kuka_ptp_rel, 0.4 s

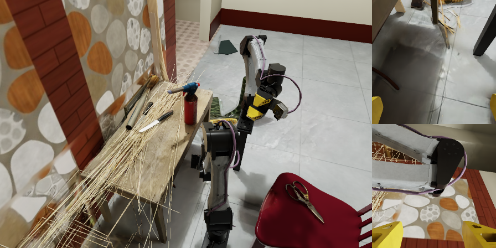R joints 114 55 36 23 43 -103, -26 2 741, 32 95 5, -18 1 98, 51. L joints -67 110 22 49 6 6, 126 -13 392, 21 -76 -62, -97 -25 -2, 94. Camera -30 757 1324, 24 -70 -67, -95 -32 0

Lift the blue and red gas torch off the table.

R: PTP_REL {A1 0.02, A2 0.12, A3 0.14, A4 -0.47, A5 -0.08, A6 -0.32}
R: GRIP(52.3)
L: PTP_REL {A1 4.10, A2 -11.60, A3 6.42, A4 -6.36, A5 5.06, A6 0.80}
L: GRIP(93.9)
